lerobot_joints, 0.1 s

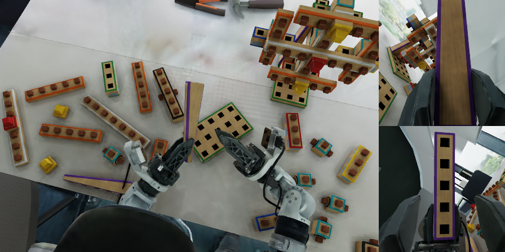R joints -26 -17 -10 17 63 59 62, 297 -52 149, 33 86 39, 51 19 -84, 56. L joints 4 16 -31 -25 -65 -9 -9, 271 14 152, 83 -46 32, -48 -30 82, 31. Camera 90 -33 687, 37 9 -92, 24 -97 0
{"right_j1.pos": -26.3, "right_j2.pos": -17.5, "right_j3.pos": -10.4, "right_j4.pos": 17.3, "right_j5.pos": 63.5, "right_j6.pos": 59.2, "right_j7.pos": 61.9, "right_grip.pos": 68, "left_j1.pos": 4.1, "left_j2.pos": 15.5, "left_j3.pos": -31.0, "left_j4.pos": -25.5, "left_j5.pos": -65.2, "left_j6.pos": -8.7, "left_j7.pos": -9.2, "left_grip.pos": 38}

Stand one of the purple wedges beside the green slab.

{"right_j1.pos": -28.2, "right_j2.pos": -15.7, "right_j3.pos": -8.4, "right_j4.pos": 20.6, "right_j5.pos": 62.8, "right_j6.pos": 58.6, "right_j7.pos": 64.6, "right_grip.pos": 68, "left_j1.pos": 4.3, "left_j2.pos": 15.8, "left_j3.pos": -31.1, "left_j4.pos": -25.5, "left_j5.pos": -65.2, "left_j6.pos": -8.5, "left_j7.pos": -9.3, "left_grip.pos": 0}
